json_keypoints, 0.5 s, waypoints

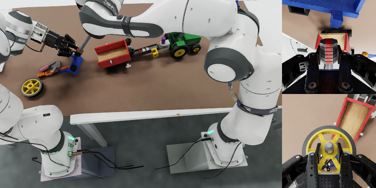R 430 175 284, 34 4 -94, -80 -50 -32, 35. L 423 304 113, -16 -81 -57, 99 -12 -11, 33. Camera -235 17 914, 44 -3 -90, -6 -100 0
{"right": {"points": [388.7, 169.8, 396.6, 452.2, 188.9, 292.9, 408.0, 161.5, 275.3]}, "left": {"points": [442.1, 400.9, 180.6, 448.8, 300.6, 109.8, 396.4, 307.1, 115.6]}}

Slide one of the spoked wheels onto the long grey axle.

{"right": {"points": [386.7, 217.7, 334.1, 436.5, 229.0, 225.0, 419.9, 219.2, 218.3]}, "left": {"points": [442.8, 397.5, 184.9, 433.4, 298.4, 117.1, 413.4, 300.9, 119.3]}}
